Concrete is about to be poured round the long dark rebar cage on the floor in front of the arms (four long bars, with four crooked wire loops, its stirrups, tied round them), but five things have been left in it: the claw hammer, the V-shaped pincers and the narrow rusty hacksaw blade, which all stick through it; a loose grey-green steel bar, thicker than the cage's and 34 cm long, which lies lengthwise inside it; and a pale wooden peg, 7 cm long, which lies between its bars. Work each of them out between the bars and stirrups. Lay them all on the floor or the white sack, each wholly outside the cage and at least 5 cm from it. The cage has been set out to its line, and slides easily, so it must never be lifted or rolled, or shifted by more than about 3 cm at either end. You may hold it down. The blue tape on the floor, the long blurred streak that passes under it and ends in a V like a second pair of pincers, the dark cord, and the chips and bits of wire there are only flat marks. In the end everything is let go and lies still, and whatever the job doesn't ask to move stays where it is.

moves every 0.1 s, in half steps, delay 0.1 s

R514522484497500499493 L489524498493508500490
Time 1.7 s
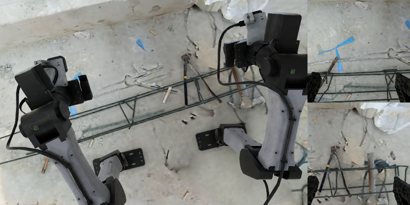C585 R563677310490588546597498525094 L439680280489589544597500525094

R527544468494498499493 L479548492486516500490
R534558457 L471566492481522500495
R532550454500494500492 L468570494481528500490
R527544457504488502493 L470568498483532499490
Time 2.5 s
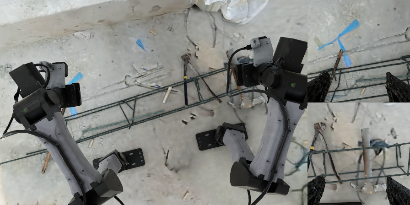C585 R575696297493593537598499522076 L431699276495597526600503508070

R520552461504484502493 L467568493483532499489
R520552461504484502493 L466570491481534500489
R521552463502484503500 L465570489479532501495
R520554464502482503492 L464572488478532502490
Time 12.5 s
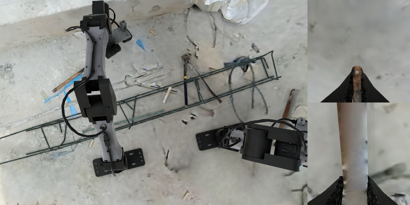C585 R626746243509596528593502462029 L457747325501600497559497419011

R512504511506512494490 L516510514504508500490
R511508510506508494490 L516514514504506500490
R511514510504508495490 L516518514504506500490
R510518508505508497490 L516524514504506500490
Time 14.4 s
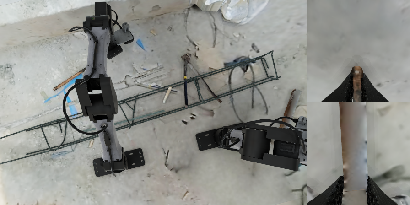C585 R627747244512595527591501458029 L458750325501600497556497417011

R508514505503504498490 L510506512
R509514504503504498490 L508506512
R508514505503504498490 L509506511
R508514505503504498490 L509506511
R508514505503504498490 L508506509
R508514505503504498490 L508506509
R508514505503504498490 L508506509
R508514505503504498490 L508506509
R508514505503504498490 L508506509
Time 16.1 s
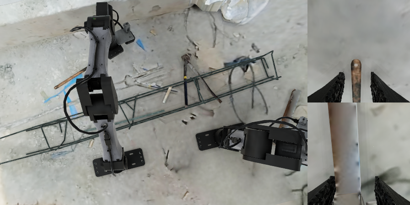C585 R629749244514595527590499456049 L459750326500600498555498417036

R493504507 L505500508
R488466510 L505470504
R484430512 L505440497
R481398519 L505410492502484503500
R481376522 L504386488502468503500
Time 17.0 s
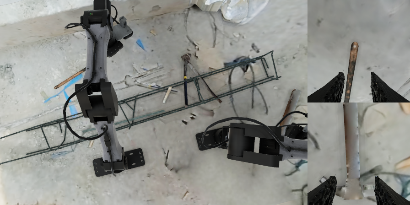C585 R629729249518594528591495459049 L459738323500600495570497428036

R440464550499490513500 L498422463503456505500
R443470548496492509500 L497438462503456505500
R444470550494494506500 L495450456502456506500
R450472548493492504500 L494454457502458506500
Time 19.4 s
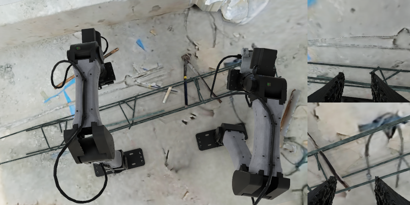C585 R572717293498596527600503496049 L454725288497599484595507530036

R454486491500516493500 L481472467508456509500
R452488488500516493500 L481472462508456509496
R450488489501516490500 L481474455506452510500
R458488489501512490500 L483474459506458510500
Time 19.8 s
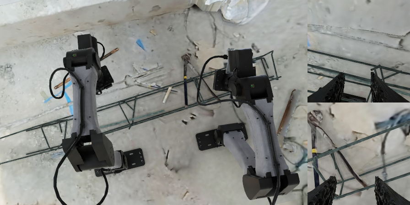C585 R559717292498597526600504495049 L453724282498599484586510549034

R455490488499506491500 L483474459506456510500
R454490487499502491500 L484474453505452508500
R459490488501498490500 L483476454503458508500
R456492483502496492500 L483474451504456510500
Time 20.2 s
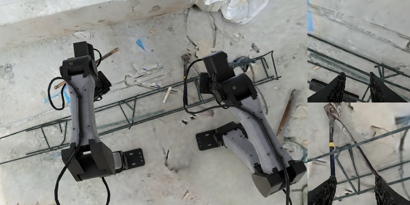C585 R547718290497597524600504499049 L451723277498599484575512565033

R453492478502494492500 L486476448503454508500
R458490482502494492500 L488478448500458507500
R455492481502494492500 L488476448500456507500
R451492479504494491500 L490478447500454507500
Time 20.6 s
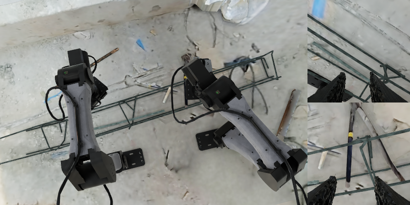C585 R537719285495598521600503507049 L449722272499599484562513578033

R454492480505494492500 L490480447500458507500
R450492482505492492500 L492480446500456507500
R447494484506492494500 L493484448500454507500
R452492488507492496500 L493486452499458506500
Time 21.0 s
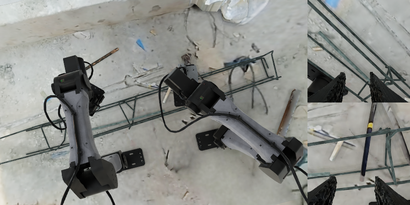C585 R527721279495598518599502516049 L448722266500599484546514587033

R449502487507492496500 L495490451500452507500
R447510491508494497500 L496494453500448507500
R455506500509496499500 L499494461499458506500
R465516508510500501500 L500496469502458506500
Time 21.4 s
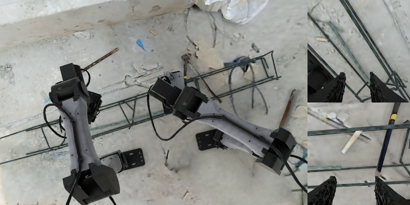C585 R519723274496599515597500523049 L447723261501598482530517594033

R474520514511504502500 L500500474502460506500
R477528512512504500500 L500502474502460506500
R489528509510504496500 L498496482504468507500
R499518510508504495500 L498500485507464507500
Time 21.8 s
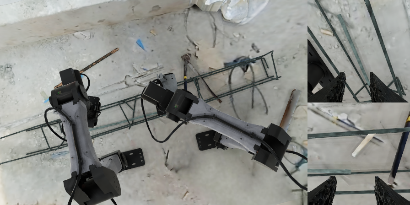C585 R513727273494599516597502524049 L447725257503598479514520597033

R504506514510504496500 L499504487507460507500
R506502513508502495500 L499508487507458507500
R510504512507502493500 L498502494509468506500
R512504511509500492500 L498500497509470506500
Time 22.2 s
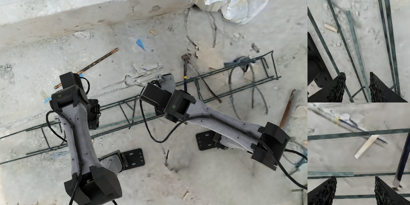C585 R512729273493598516597503523049 L448727254504597478498522598033

R512502511509500492500 L498500497509470506500
R512502511509500492500 L498504494509466506500
R512502511509502492500 L500506493508466505500
R512502511507502493500 L500500496509470504500
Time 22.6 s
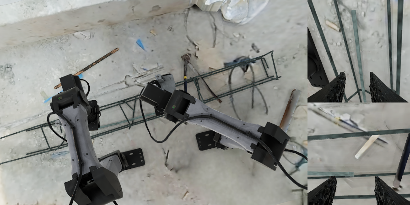C585 R512729273493598516597503523049 L447729253504597478487522597033

R512502511507502493500 L500494500509478504500
R512502511507500493500 L501492502509484504500
R512502511509500492500 L502490503509488504500
R512502511507500493500 L503490501508490502500
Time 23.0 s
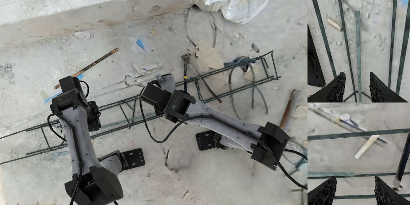C585 R512729273493598516597503523049 L447730252505598478479522595033

R512502511507500493500 L503490501508492502500
R514502510507500493500 L503490501508494502500
R514502510507500493500 L503490501508494502500
R514502510509500492500 L503490501508492502500
R514502510509500492500 L503490501508492502500
R512502511507500493500 L503490501508494502500
R512502511507500493500 L503490501508494502500
R512502511507500493500 L503490501508494502500
R514502510507500493500 L503490501508494502500
R514502510507502493500 L503490501508494502500
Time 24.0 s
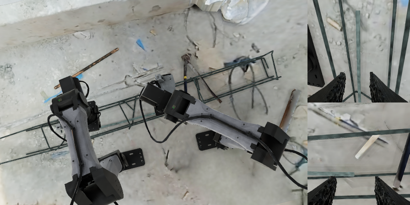C585 R511729273493598516597503523049 L447730252505598479478522595033

R514502510507502493500 L503490501508494502500
R511502510507500493500 L503492501507494500500
R511502510507500493500 L501496502504494500500
R510502508506500494500
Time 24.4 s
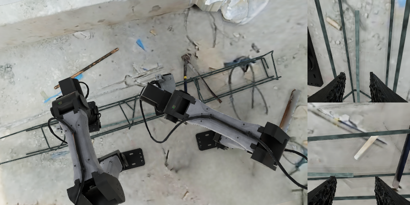C585 R512729273493598517597503523049 L447729252504598482477518596033

R510502508506500494500
R510502508506500494500
R510502508506500494500
R510502508506500494500
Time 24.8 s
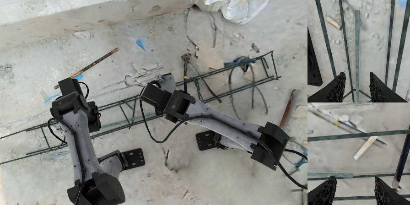C585 R512729273494598517597502523049 L447729252504598483476518595033

R510502508506500494500
R509502506504500495500
R507502503
R506502501
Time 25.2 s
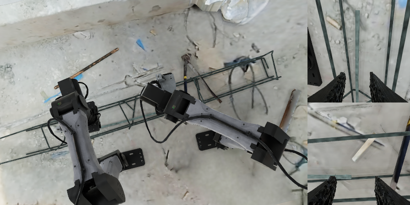C585 R512729274495598519597501522049 L447729252504598483475518595033

R504502500
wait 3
R503528508504502500500 L503528498
R503556512507504500500 L507558496
R499572517510506501500 L508574497
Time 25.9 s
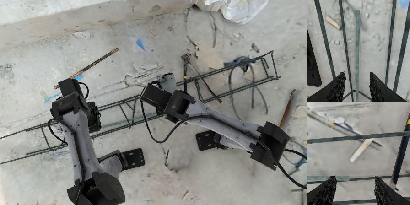C585 R514731274496598520598499522049 L448731251504598482475519595033

R491564523512506504500 L504568507
R481548526514506510500 L501556516
R478526521512506511500 L499538517
R480520520509506511500 L500532514
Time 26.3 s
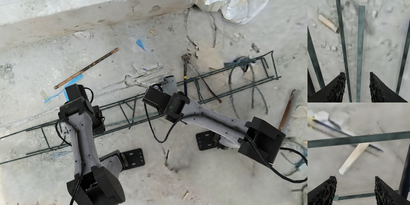C585 R516743276499597523598496520049 L449741250505598482474519595033

R481518519505504508500 L500530512
R486522516504504507500 L503530505
R491518513503502505500 L504526502
R491514513 L502522503
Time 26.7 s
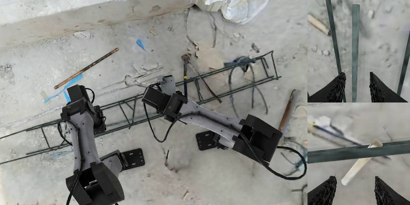C585 R514746277497597525598498520049 L449745250504599483473517595033

R491512513 L502522503
R494514513 L504524502
R497516514 L504524500
R497514514 L503520501
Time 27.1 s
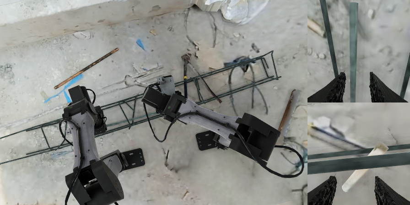C585 R513749277496597525598499519049 L449748250504599484473517595033

R496508512 L504514502
R495504510 L502510503
R495500508 L504508502
R500500507 L504506500
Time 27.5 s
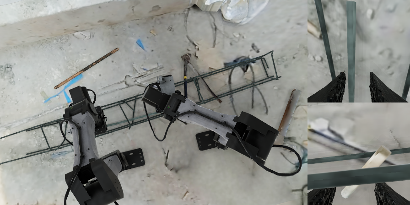C585 R513750278496597526598499519049 L449749250504599485473516595033

R500500507 L504506500496502498500
R500500507 L504506500496502498500
R500500507 L504506500496502498500
R500500507 L506506498494502499500
R500500507 L504506500494502499500
R500500504 L504504500
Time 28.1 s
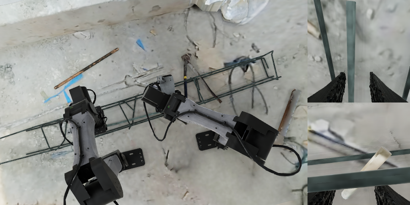C585 R513750279496596526598500519049 L449749250504599484473517595033

L503502501
hold
L504502502
L504502502
L504502502
L504502502
L504502502
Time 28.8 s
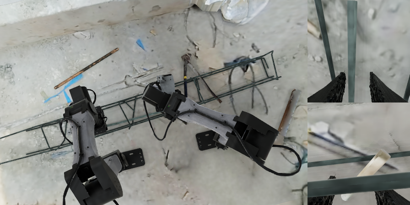C585 R513750279495596526598500519049 L449750250504598483473517595033

hold
hold
hold
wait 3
R500500500500500500460 L498498501502502499468
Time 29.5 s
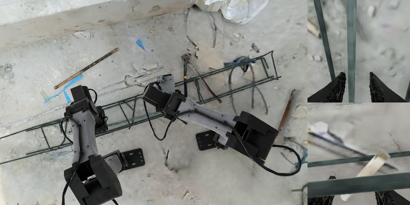C585 R513750279495596526598500519049 L449750250504598482474518595033

R500500500500500500460 L498500501502502499468
R500500500500500500470 L499498503502502499489
R502500499499500498490 L496498505503498501493
R502500499499500498492 L496498505504498502493
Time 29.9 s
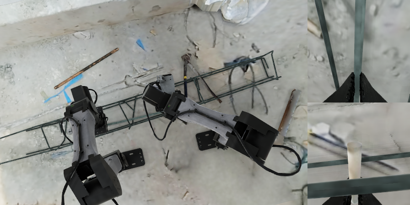C585 R513750279495596526598500519009 L449750249505598481476520595009

R502500499499500498492 L496498505504496502493
R502500499499500498492 L496498505
R506490494492514498492 L486484500503496505493
R510478486482526497492 L473468496505496508493
R513470483477536498492 L461452491504496514493
R511466476474544500492 L450436489505498518493
R512472471474548500492 L440422484502502529493
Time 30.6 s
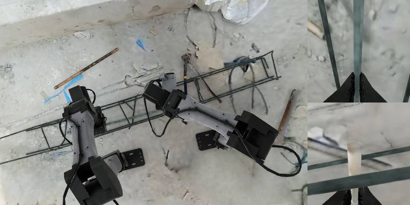C585 R514748280498597523600500509009 L448747250503598483474517595009

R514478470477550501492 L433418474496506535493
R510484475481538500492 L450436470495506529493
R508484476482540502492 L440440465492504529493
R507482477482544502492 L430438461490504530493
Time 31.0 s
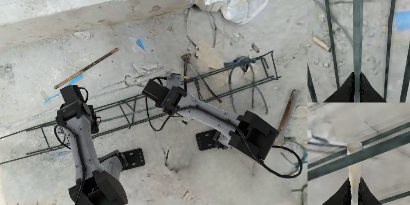C585 R515746278501599517600501491009 L441739251491599487473510596008

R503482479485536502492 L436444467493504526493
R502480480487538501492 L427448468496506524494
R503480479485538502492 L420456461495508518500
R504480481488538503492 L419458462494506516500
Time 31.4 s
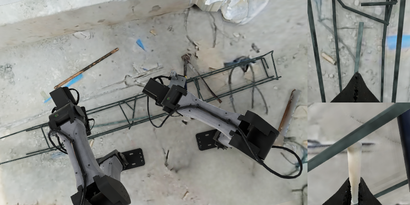C585 R517745276503599512596501472009 L432733248483597486472509596000

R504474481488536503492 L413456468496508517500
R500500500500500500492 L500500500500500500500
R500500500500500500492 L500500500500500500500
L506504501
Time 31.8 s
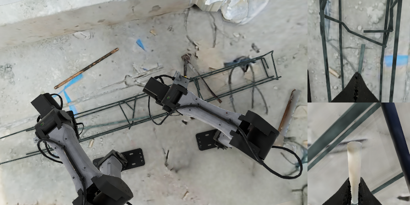C585 R517744276504599510592500462009 L424730245480597486471507595000

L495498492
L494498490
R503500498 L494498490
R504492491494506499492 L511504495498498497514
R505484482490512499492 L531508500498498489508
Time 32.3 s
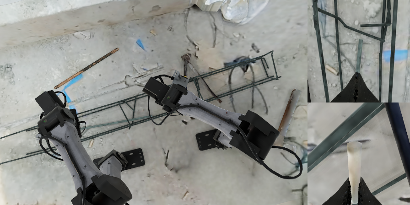C585 R517744276503599510593501463009 L426731247481597487473508596002

R506472480488522500492 L547512503496500483509
R508462479487530501492 L559516503494502480500
R502432480488526503492 L559516500494500480509
R500408481492518505492 L559516496492500479507
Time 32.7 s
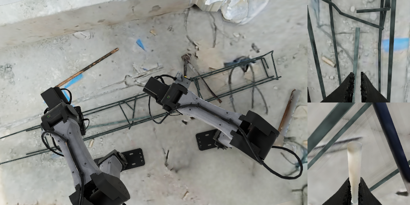C585 R518743275505600507590499456009 L431732250487598487476509597013

R500406481493510504492 L548514491492498484500
R506408465492504503492 L550516489491498482507
R513416449492498498492 L555518489492498479507
R513432423492486498492 L554520487490498480507
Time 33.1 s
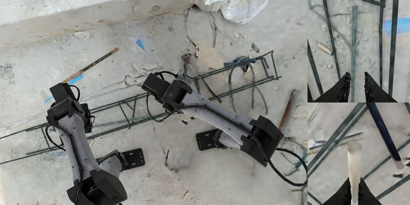C585 R517732275503600507587501451009 L438734252494599487479512597022

R511446401493472500492 L548522486491498482500
R513464412493474500492 L536518482491498486500
R515476412493476500492 L526520481494498490500
R518488408492476498492 L520522483494498494500
